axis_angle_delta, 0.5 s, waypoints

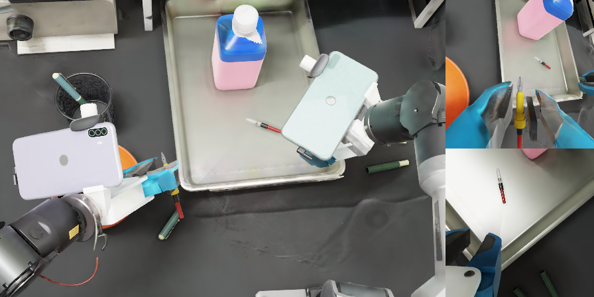R 263 -280 93, 30 15 -94, 71 -70 12, 24. L 244 -20 136, 50 -55 -66, -16 -81 56, 6. Camera 4 3 866, 34 -15 -93, -18 -98 9

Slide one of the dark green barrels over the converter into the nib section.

right position: 1.6 -15.9 -3.5; rotation: -0.53 0.31 0.79 30.8; gripper: 2.4
left position: 0.0 0.0 0.0; rotation: 0.68 0.73 -0.01 0.1; gripper: 0.0
